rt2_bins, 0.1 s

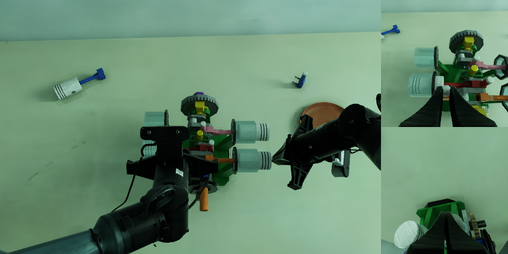R 295 -179 121, 8 43 -90, -95 31 6, 0. L 288 48 198, 71 0 -70, -1 -100 -1, 10. Camera 18 12 855, 44 0 -90, -2 -100 -1

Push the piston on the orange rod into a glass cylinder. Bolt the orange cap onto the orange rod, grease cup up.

0 128 130 128 128 128 128 255 128 128 128 128 128 128 255
